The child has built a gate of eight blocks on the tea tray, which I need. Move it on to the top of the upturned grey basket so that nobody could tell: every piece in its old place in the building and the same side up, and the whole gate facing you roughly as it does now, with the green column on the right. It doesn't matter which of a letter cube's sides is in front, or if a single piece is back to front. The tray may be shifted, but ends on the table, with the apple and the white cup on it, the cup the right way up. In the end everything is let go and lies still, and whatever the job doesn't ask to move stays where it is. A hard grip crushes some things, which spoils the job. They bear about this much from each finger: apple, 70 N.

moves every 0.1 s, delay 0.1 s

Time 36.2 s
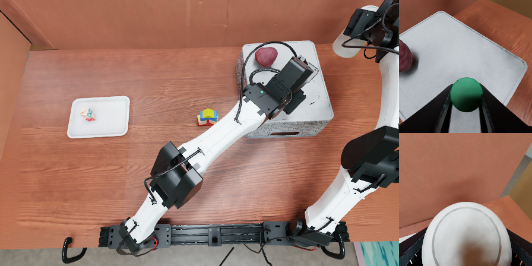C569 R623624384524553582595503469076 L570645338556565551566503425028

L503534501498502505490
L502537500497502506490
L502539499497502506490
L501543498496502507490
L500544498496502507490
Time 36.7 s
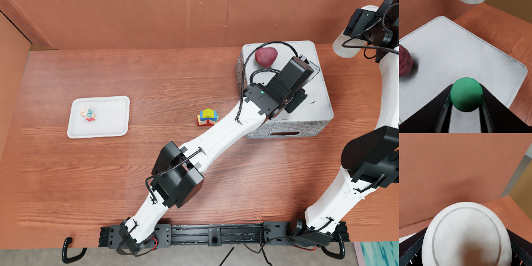C569 R623624384524553582595503469076 L571645339557563552566503425028

L499543497495502508490
L499541497495502508490
L499540497496502507490
L499539497496502507490
L499540497495502508490
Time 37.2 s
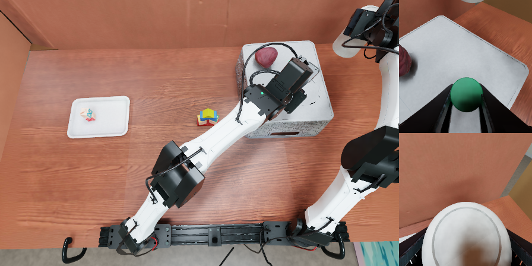C569 R623624384524553582595503469076 L571647338557564552566503425028

L499533497496501507490
L499522498497501504490
L500507499
L500507498
L500508498
L500509498
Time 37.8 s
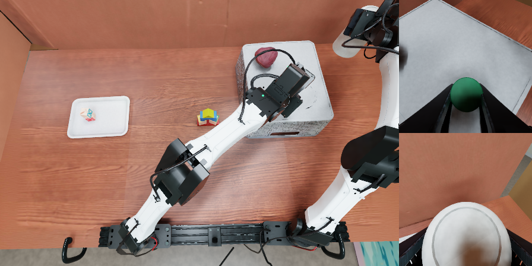C569 R623624384524553582595503469076 L571654338554568550565504424028

L500500500500500500490
L500500500
hold
hold
L500500500500500500528
L500500500500500500528
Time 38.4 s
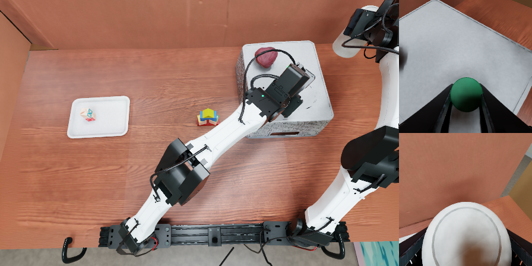C569 R623624384524553582595503469076 L571654338555567550565504424038

L500500500500500500518
hold
hold
hold
L497495497
L494492495
